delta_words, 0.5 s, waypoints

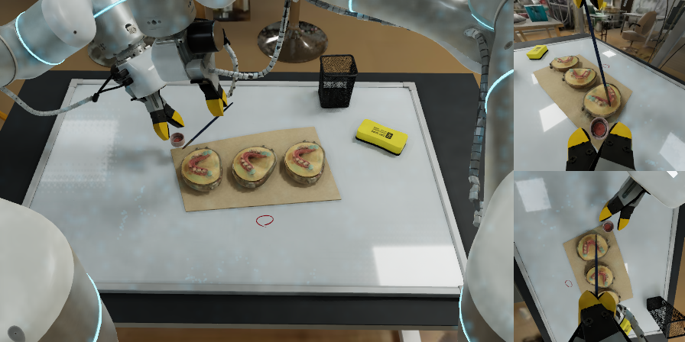R -68 649 689, 20 98 -3, 16 0 99, 3. L -175 764 741, 50 77 -40, -63 0 -78, 30. Camera 838, 0 77 64, 100 0 0

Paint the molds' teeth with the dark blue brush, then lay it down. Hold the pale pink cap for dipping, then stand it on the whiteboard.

R right 12 down 22 near 10 ccw 4 close 3 L right 0 close 30
